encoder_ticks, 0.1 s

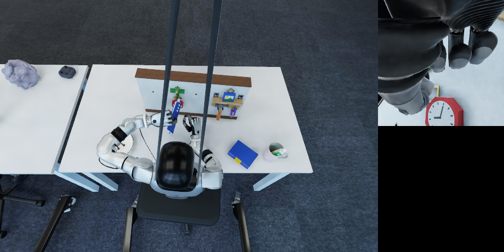R joints -24 -10 43 43 -33 -20 -64, 364 11 129, 35 92 15, 48 -31 82, 16, tips -41 79 126, -38 108 127, -32 75 77, -47 78 73, -57 81 60. L joints -45 79 -45 -17 56 -25 35, 285 58 247, 53 -49 -70, -21 -87 45, 18, tips 14 81 129, 12 112 129, 14 81 76, 29 84 75, 42 84 66. Camera -196 -47 1057, 48 3 -88, 9 -100 2
1779,1937,2538,2532,1671,1815,1321,16,-41,79,126,-38,108,127,-32,75,77,-47,78,73,-57,81,60,1532,2944,1534,1856,2686,1767,2444,18,14,81,129,12,112,129,14,81,76,29,84,75,42,84,66

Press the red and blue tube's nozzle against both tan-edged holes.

1779,1937,2538,2532,1671,1815,1321,0,-41,79,127,-38,107,127,-32,75,77,-47,78,73,-57,81,60,1562,2826,1509,1833,2679,1867,2382,0,14,81,130,12,112,129,14,81,76,29,84,75,42,84,66
